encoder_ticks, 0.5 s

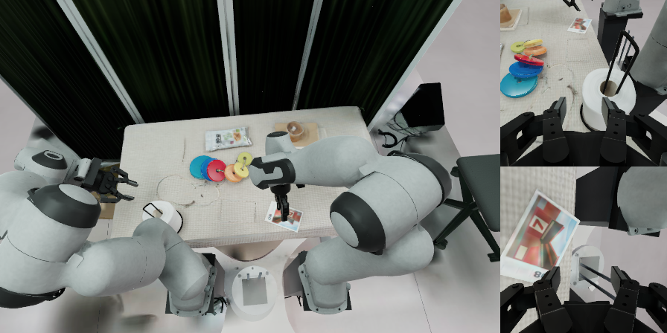R joints 19 -6 11 -158 13 119 54, 197 -97 115, -54 -10 -84, -82 -15 55, 60. L joints -46 -19 99 -134 -9 94 102, 254 456 213, -8 -77 -64, -99 10 0, 44. Camera -126 29 1130, 46 -1 -89, -1 -100 0
2260,1978,2171,256,2199,3401,2665,60,1529,1834,3179,525,1943,3119,3214,44

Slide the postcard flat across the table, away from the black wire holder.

2258,1997,2170,248,2197,3427,2660,60,1527,1813,3181,530,1949,3114,3201,44
